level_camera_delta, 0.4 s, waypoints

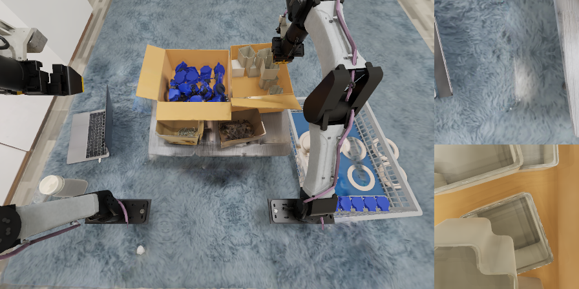R 227 474 535, -2 95 30, 100 2 1, 4. L -389 318 285, 2 88 47, 100 -2 -2, 94. Camera 618, -1 93 38, 100 1 0

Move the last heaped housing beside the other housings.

R509522511499503497497 L500500500
